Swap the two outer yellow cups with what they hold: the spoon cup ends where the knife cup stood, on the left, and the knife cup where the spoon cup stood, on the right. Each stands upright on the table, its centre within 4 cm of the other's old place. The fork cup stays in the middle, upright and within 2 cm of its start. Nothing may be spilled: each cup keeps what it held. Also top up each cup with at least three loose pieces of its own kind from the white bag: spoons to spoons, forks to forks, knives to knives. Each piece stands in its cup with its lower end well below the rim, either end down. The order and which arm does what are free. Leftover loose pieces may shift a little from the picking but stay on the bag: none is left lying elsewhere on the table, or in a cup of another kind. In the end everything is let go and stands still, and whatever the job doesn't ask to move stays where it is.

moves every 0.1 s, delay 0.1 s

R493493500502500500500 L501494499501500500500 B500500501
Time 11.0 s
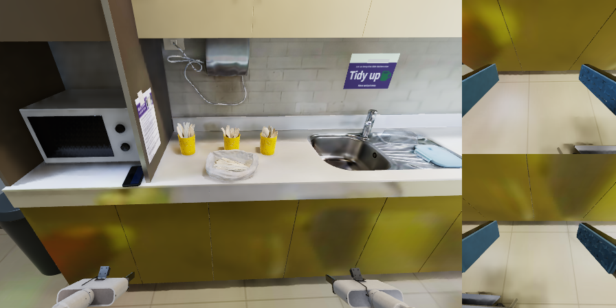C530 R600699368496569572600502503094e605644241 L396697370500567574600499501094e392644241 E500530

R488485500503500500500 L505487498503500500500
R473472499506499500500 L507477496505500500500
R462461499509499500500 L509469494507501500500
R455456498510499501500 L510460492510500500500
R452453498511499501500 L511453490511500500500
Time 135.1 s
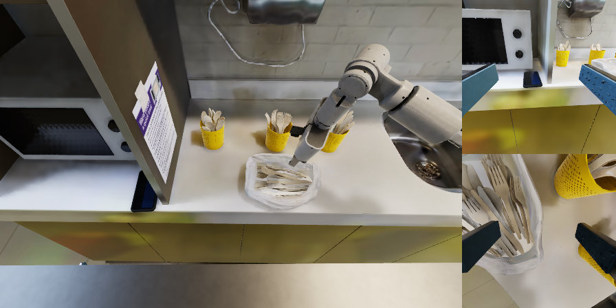C552 R553644362493597522542483589091e618579312 L429639276508499600600501492095e362614181 E500552

R485503484488482499500
R486503485491486499500
R488503489494491498500
R490503493496495498500
R494502496498498499500
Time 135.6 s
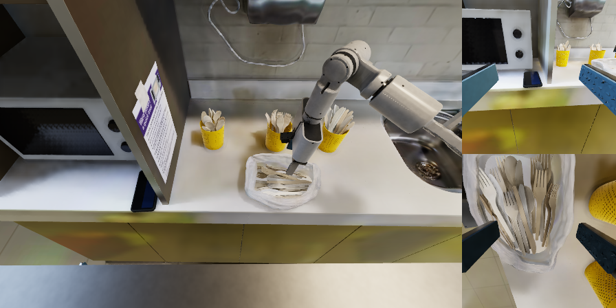C552 R546646354492600502516500599093e608577314 L429639276508499600600501492095e362614181 E500552

R498501499
hold
hold
R497504494500499501500
R494508489500498502500
R490513482500497502487
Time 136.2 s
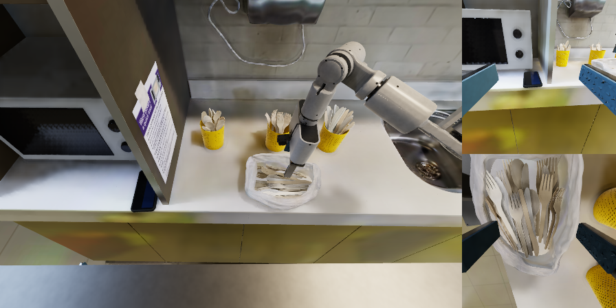C552 R544646352492600501514501599093e606577314 L429639276508499600600501492095e362614181 E500552

R486516477500496503487
R489512482500497502491
R495508489500498501495
R498504496
hold
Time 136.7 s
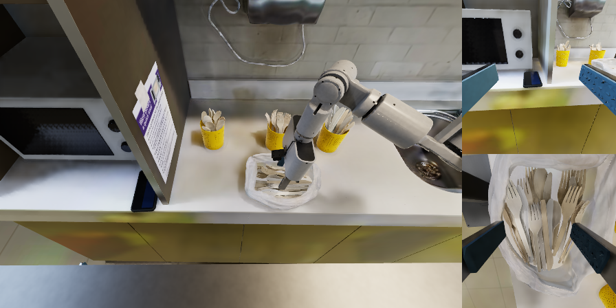C552 R539652344488599500508501600078e608583312 L429639276508499600600501492095e362614181 E500552

hold
hold
R504504501500499500485
R509508503500497500485
R514512504500495501473
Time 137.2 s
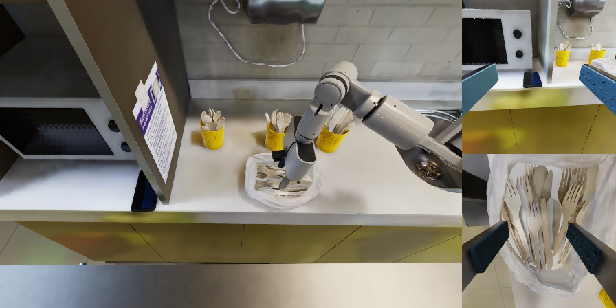C552 R540653344488599500507501600067e609584312 L429639276508499600600501492095e362614181 E500552

R516513505500495501478
R517514505500495501468
R516514505500495501476
R512515504500497501478
R508516503500498501487
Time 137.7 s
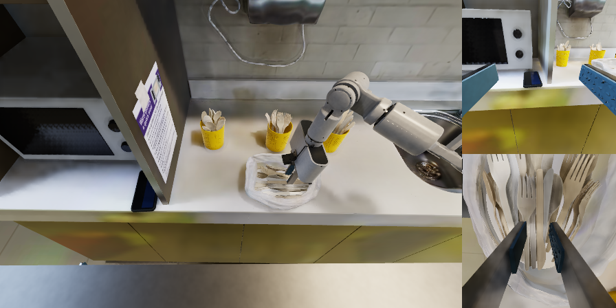C552 R548660347486599499497500600023e616586310 L429639276508499600600501492095e362614181 E500552

R504515501500499500494
R501513500
R499509500
R499507500
R499507500
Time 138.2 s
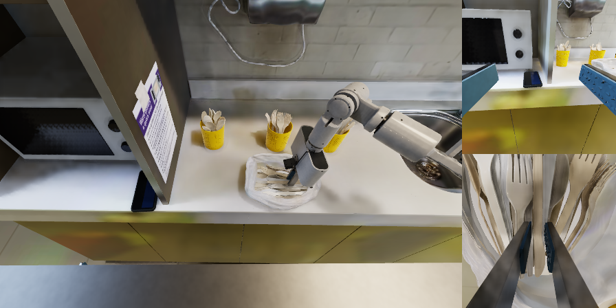C552 R550666347486599499496501600015e617589308 L429639276508499600600501492095e362614181 E500552

R500507500
R500504500500500500494
R500503500500500500494
R500502499
R501499499
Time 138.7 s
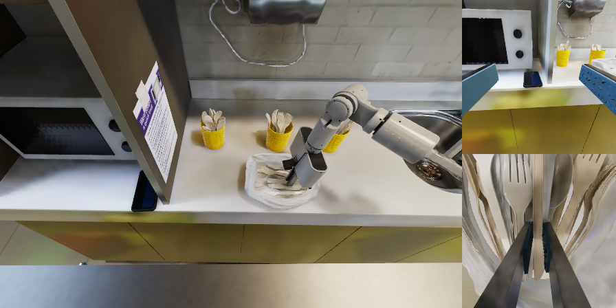C552 R549667347485599499495500600011e617590308 L429639276508499600600501492095e362614181 E500552

R501493500
R501487500
R500481500
R500477500
R500481500
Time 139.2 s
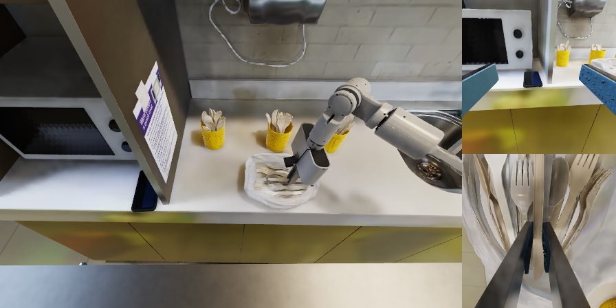C552 R550662347486599499495501600010e617588309 L429639276508499600600501492095e362614181 E500552

R500486501
R500493500
hold
hold
hold
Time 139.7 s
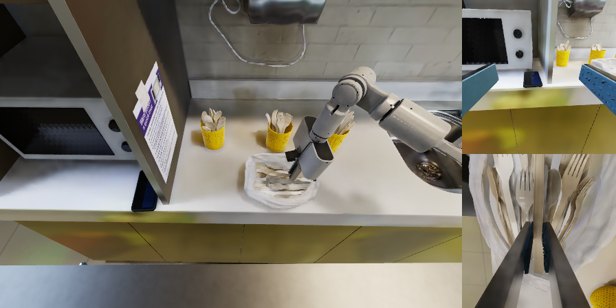C552 R550656347486599499495500600010e618585310 L429639276508499600600501492095e362614181 E500552

R498496501502503501495
R496492503503506502495
R499486508507513502495
R502480513510520502495
R507478518512522501495
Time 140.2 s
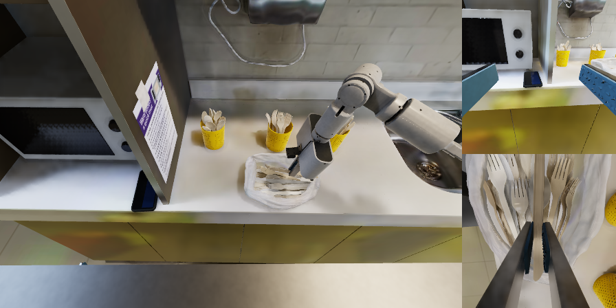C552 R549652349484598509512493599010e620584309 L429639276508499600600501492095e362614181 E500552

R510477521514524500506
R513478522515524499500
R515479522515523499500
R517479523517521499500
R518480523518521499500
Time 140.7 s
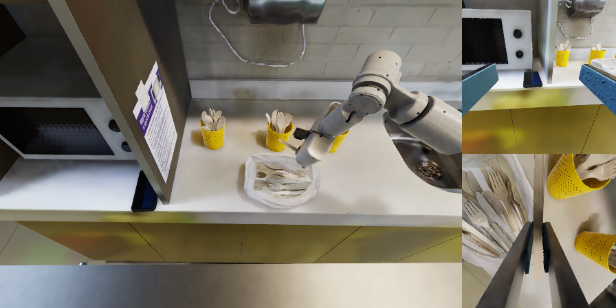C552 R556639361495591541555468577010e623581309 L429639276508499600600501492095e362614181 E500552

R520480522519520500500
R521481522521519500500
R522482521522518502500
R523482520522516503500
R525484520523515504500
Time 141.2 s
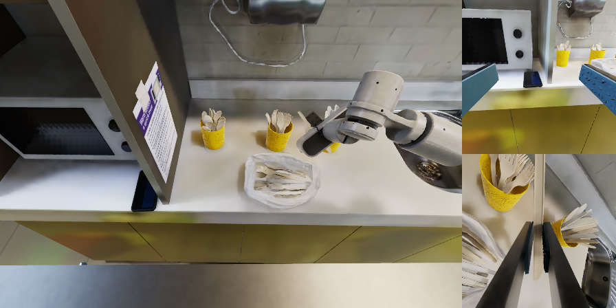C552 R567628373515568571578448534010e622583309 L429639276508499600600501492095e362614181 E500552

R525486518524514505500
R525488516523512507500
R525488516523511509500
R525491514523510511500e512515489
R525494512523508513500e512515487
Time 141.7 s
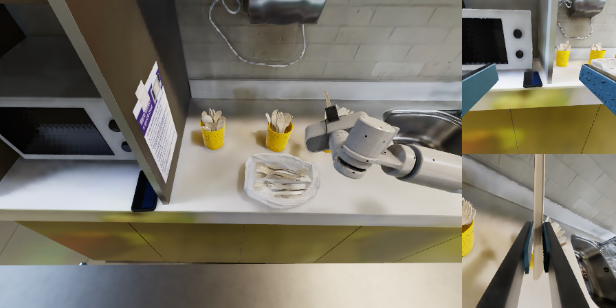C552 R581620383528535589589456489010e625592304 L429639276508499600600501492095e362614181 E500552

R524496510522507515500
R523499508521506516500
R519503507517505514500
R515506505514505512500
R509513503508504508500
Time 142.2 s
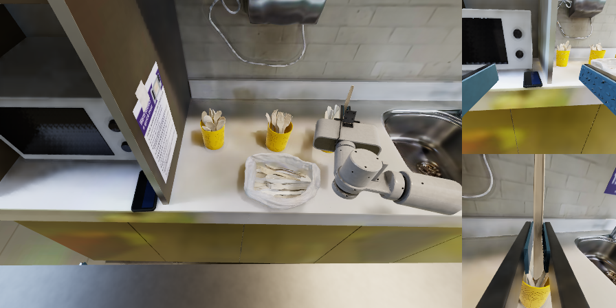C552 R593619388534508594594492466010e629601297 L429639276508499600600501492095e362614181 E500552

R504520502502502504500
R501525502499501502500
R500528501498500501500
R500529501497500501500
R501529501497500501500
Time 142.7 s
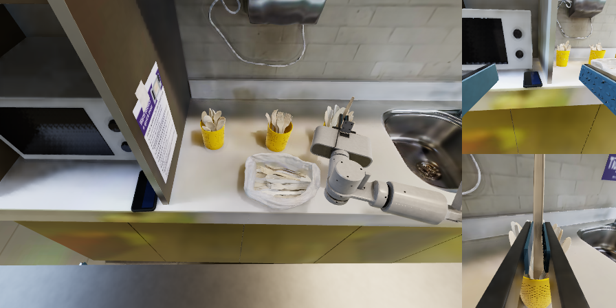C552 R595631389537508593593499463010e627608293 L429639276508499600600501492095e362614181 E500552

R500522501
R500515501499500501500
R500507500
R499502500
hold
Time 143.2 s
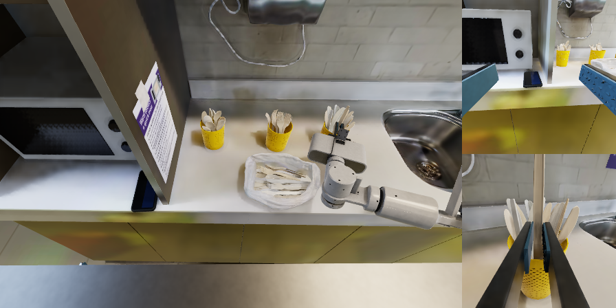C552 R595639389537510592593500463010e625610292 L429639276508499600600501492095e362614181 E500552

hold
hold
R500501500500500500514
R500501500500500500511
R497500491
R494498483
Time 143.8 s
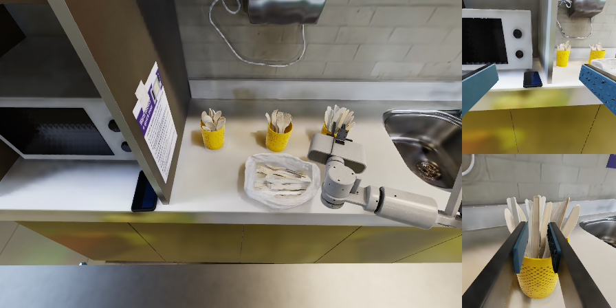C552 R595640389537511592593500463022e626610292 L429639276508499600600501492095e362614181 E500552

R488499481493495495500
R483500480487491490500
R479501483482490488505
R475502486478489486505
R474502488477488487514
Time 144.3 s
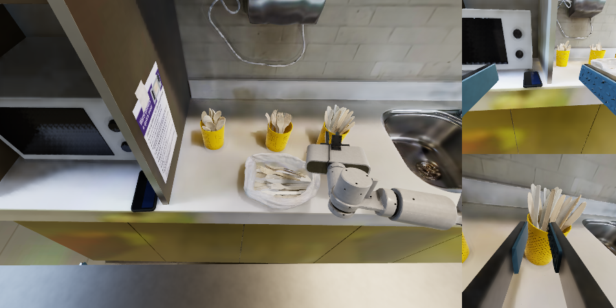C552 R585640379527527592595478479025e629605294 L429639276508499600600501492095e362614181 E500552

R473502489476488488512
R474503489476487489514
R475503490477486491510
R476502490477484493514
R477502489476484494510e498466515
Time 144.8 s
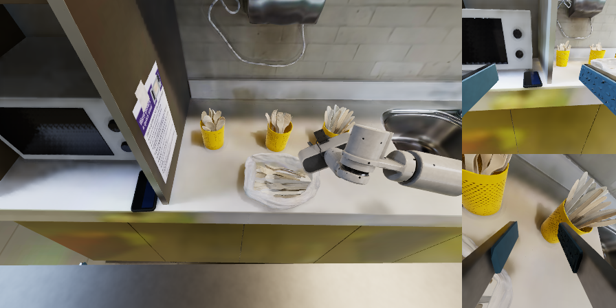C552 R571642372514563577587456520050e627591304 L429639276508499600600501492095e362614181 E500552

R479502489477483495514e498468513
R480502489478481496510
R481502488479480497514
R482502487479480497510
R482502487480479497514
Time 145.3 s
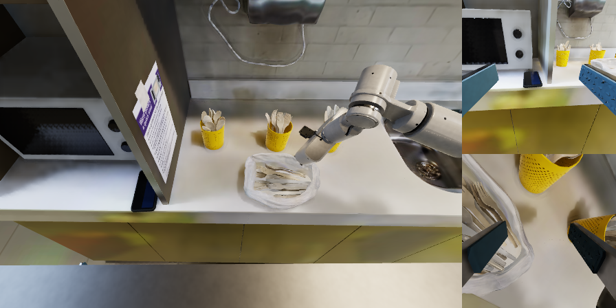C552 R561644365499589545566467567075e626577309 L429639276508499600600501492095e362614181 E500552

R481502486481478499510
R482502485483478499510
R482502484484477498506
R483503485487480498500
R483502486490484499500
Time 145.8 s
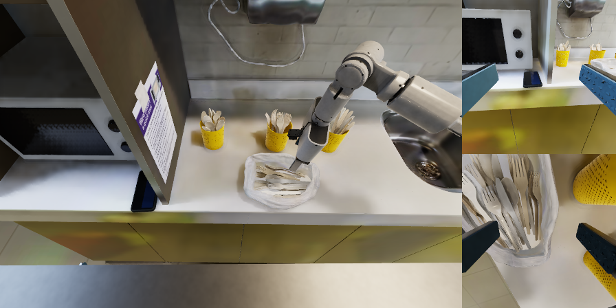C552 R551645358491599511529492595093e616573313 L429639276508499600600501492095e362614181 E500552

R486502489493489499500
R489502492496494498500
R494501496498498499500
R498500499
hold
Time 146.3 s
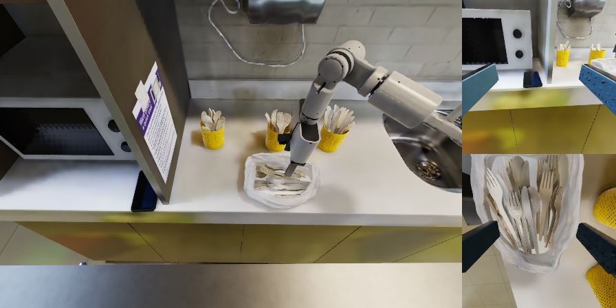C552 R545646353492600500514501599093e607572315 L429639276508499600600501492095e362614181 E500552

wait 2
R497505495500499501500
R493509490500498501500
R489514482500497502487
R485517477501497502487
R490513483501498501491
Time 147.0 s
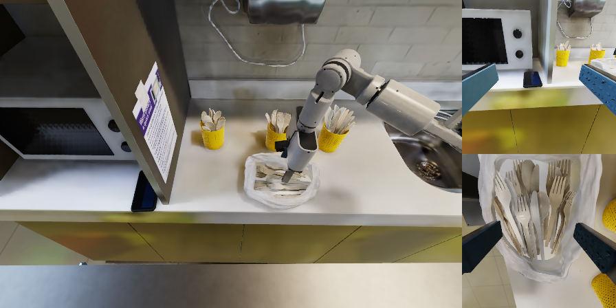C552 R541649348490600500511501599084e608575314 L429639276508499600600501492095e362614181 E500552

R494508490500498501495
R497504496
hold
hold
hold
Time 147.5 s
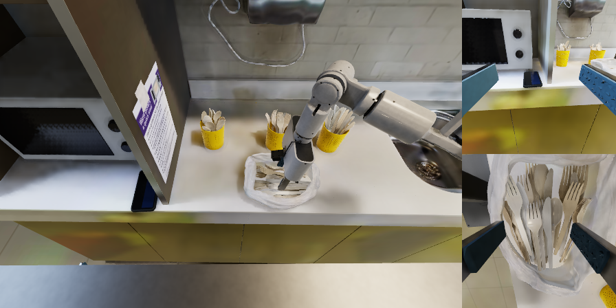C552 R539652344489599500509501600078e609578314 L429639276508499600600501492095e362614181 E500552

R501504505499501502485
R503508511498502503485
R504511515496504504473
R504511517496505504478
R505512518496505504468
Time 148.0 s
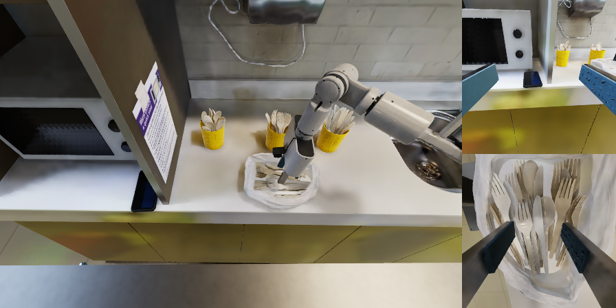C552 R541656349484599497513505599051e609580313 L429639276508499600600501492095e362614181 E500552

R504512518495504505476
R502514513496503503478
R500516508498502502487
R499514504499501501494
R499512501
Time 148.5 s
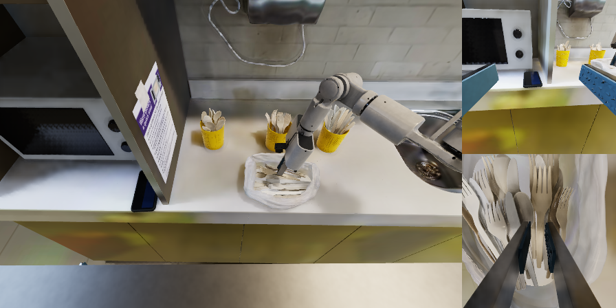C552 R542663356478597492518512598016e606583313 L429639276508499600600501492095e362614181 E500552

R499510500
R499508499
R499506499
R499506500
R499504500500500500494
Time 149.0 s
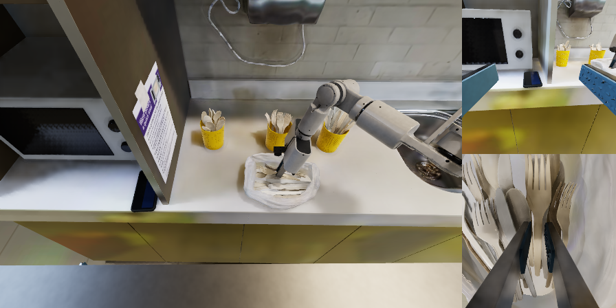C552 R542667356478597492519513597015e605585312 L429639276508499600600501492095e362614181 E500552

R499502500500500501494
R500501500
hold
R500494498
R500487496
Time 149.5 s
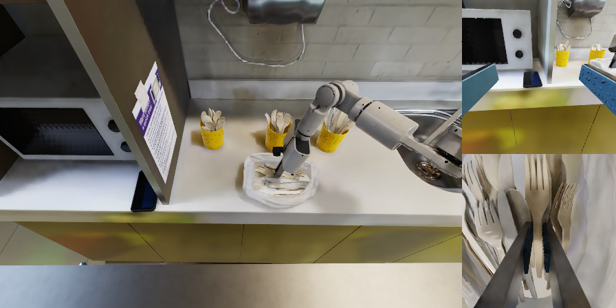C552 R541667356477597492518513598011e605585312 L429639276508499600600501492095e362614181 E500552

R500481495
R499477495
R499481498
R500485500
R501492500
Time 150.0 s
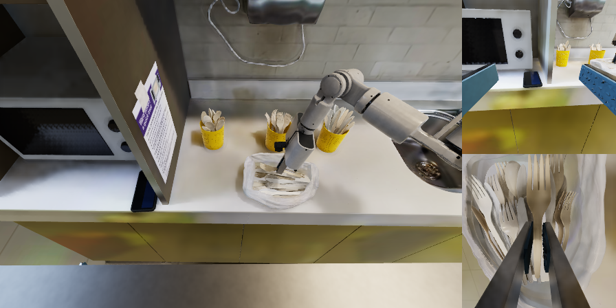C552 R541658354477597492518513598010e607582313 L429639276508499600600501492095e362614181 E500552

hold
hold
hold
hold
R499492501502502502495
R499483503505504504495
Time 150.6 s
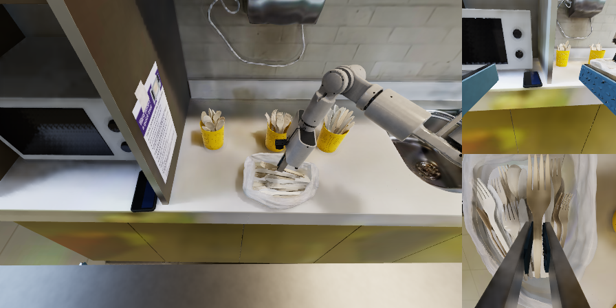C552 R541656354477597492519512597010e610581313 L429639276508499600600501492095e362614181 E500552

R502472511510509510495
R503464519514514515495
R506466524516515517495
R507470526518515518506
R508474526518516518500
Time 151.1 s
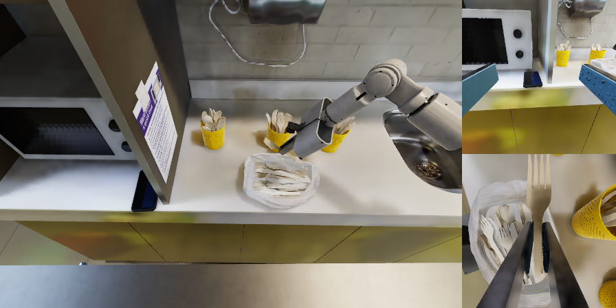C552 R541639363455587522539497592009e630583306 L429639276508499600600501492095e362614181 E500552

R507477524517516518500
R507479523517516518500
R507481523517516518500
R507484521517515518500
R506487520517515518500
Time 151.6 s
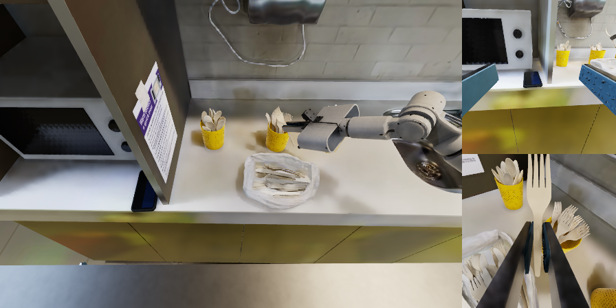C552 R544627376443553562569489572010e645596290 L429639276508499600600501492095e362614181 E500552

R505489519517515518500
R505492517517515517500
R503498515515514515500
R502504513512512514500
R500515509507507509500
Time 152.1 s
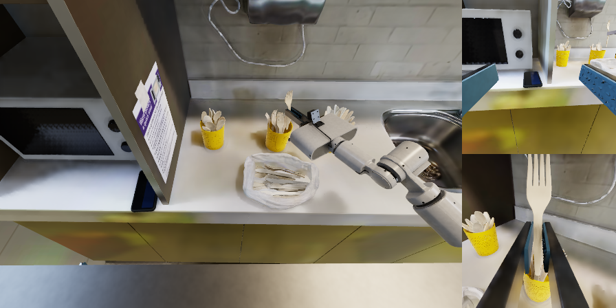C552 R547621387454512588588496547010e635622272 L429639276508499600600501492095e362614181 E500552

R498523505502504505500
R499527504498502502500
R499530502497500500500
R500530502497500499500
R499530501496500499500
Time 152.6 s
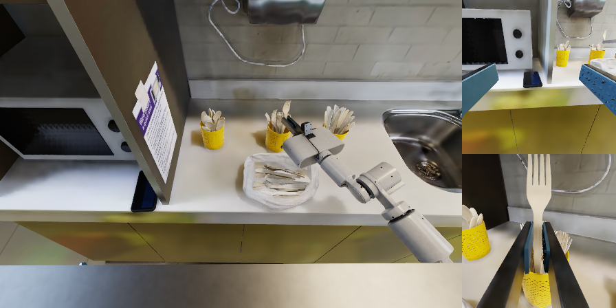C552 R547634390458508590591501542010e624632264 L429639276508499600600501492095e362614181 E500552

R499522501497500500500
R500515501
R500508500
R500502500
hold
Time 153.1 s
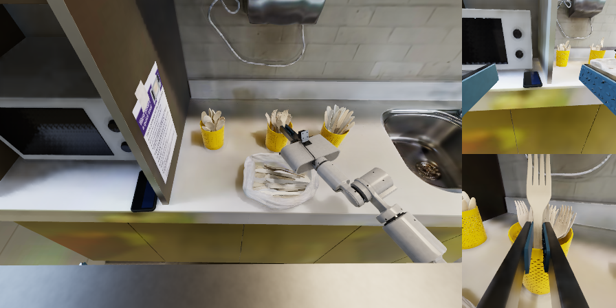C552 R547643390458511590591502542010e622632263 L429639276508499600600501492095e362614181 E500552

hold
R500501500499500499514
R500501500499500499511
R503499494
R506499487
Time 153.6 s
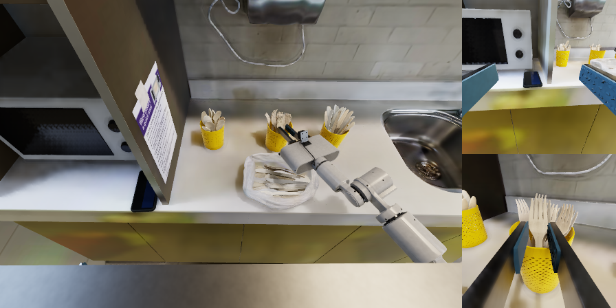C552 R546643390458512590591502542021e623632263 L429639276508499600600501492095e362614181 E500552

R510497478500500500510
R513495472500500500510
R512495472499500500522
R512494474499500500518
R511493475500500499527
